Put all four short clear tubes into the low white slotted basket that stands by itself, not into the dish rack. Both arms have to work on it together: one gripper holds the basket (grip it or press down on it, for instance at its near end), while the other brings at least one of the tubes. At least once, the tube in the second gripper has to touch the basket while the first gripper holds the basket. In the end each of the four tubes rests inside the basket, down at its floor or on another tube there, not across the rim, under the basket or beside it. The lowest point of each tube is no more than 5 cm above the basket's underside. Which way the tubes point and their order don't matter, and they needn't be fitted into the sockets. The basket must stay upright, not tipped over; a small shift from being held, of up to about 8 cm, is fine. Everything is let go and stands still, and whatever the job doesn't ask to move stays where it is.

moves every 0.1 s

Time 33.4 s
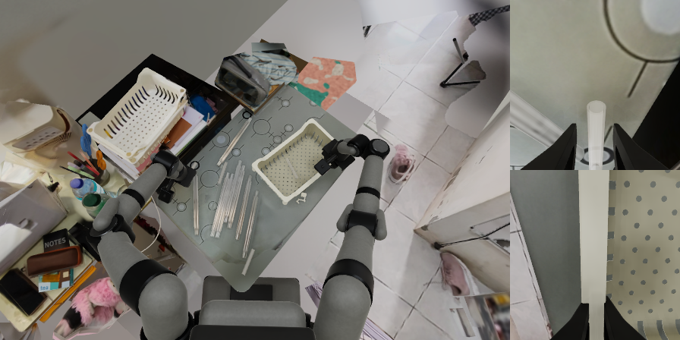C568 R570775371483598494434493575009e568698297 L441783363506598521411496545026e421688289

L501507504
L498506500e506496505
L498504500e505494504
L498502499
hold
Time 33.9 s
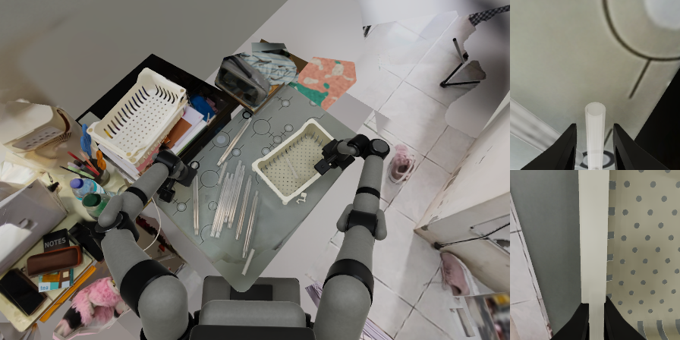C568 R570775371483598494434493575009e568698297 L441784364505598521411495545026e423688290

hold
L499502499
hold
L499504499
L499507499
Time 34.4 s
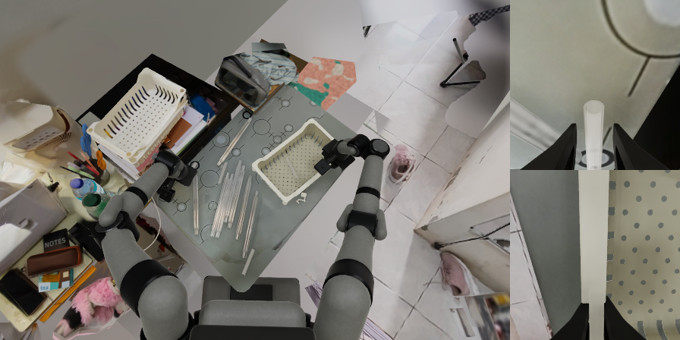C568 R570775371483598494434493575009e568698297 L441785364505598521411495545026e423688291

L500506499
L501504498e504497503
L501503497e503496502
L499503497
L500502498
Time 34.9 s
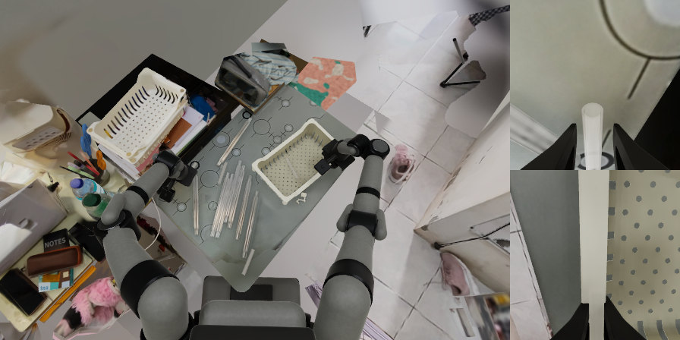C568 R570775371483598494434493575009e568698297 L441785364505598522411495545026e425687291

L500503498
L499502498
L500502498
L500502498
L500501498
L500501498
L500501498
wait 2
L500501499500501500482
L500501499500501500482
L497501501500500501492
L495501502
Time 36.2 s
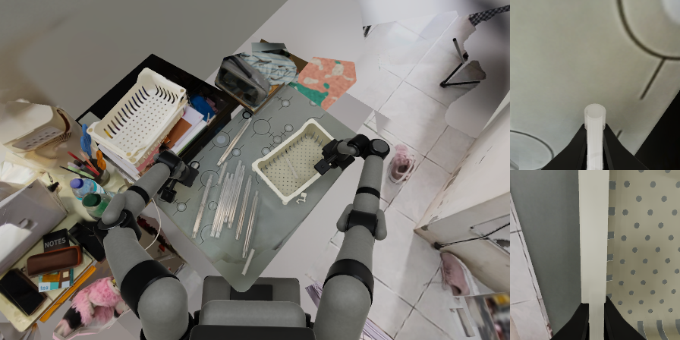C568 R570775371483598494434493575009e568698297 L442785364507598520411497546010e425687291

L494501501
L495501501
L495496501
L495491501
L496491502
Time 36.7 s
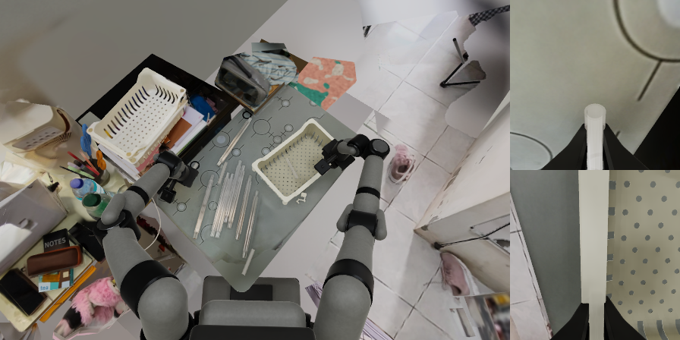C568 R570775371483598494434493575009e568698297 L442785363506598520411496546010e424686291

L497493502e501492501
L499494504e502493502
L498493506
L501494506
L502494506
